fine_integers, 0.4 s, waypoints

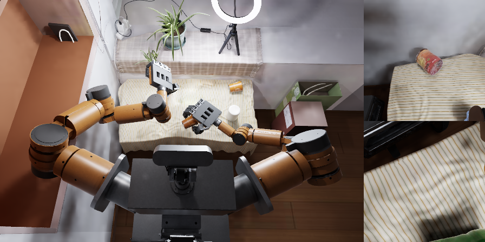R 383 -57 82, -5 25 -97, -96 -27 -2, 66, tips -93 -69 153, -117 -141 153, -90 -157 152, -37 -90 43, -19 -109 34. L 546 160 247, 2 48 -88, 79 53 31, 118, tips -95 57 161, -154 182 141, -129 204 139, -37 90 42, -19 109 34. Camera -221 3 1391, 42 0 -91, 1 -100 1
38264,-5665,8243,-23560,17835,2944,6597,-9320,-6918,15301,-11655,-14068,15338,-8977,-15678,15231,-3697,-9010,4317,-1919,-10920,3435,54615,16000,24683,-12608,-25710,-6667,11834,-9546,5738,16126,-15398,18216,14086,-12948,20386,13879,-3708,9050,4168,-1871,10908,3374

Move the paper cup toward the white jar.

37880,-8197,8156,-25752,15202,-2767,6532,-9297,-6927,15291,-11643,-14048,15321,-8991,-15695,15230,-3681,-9005,4356,-1924,-10929,3438,54615,16009,24671,-12618,-25702,-6643,11797,-9501,5700,16145,-15409,18229,14087,-12983,20425,13859,-3706,9066,4213,-1872,10902,3358
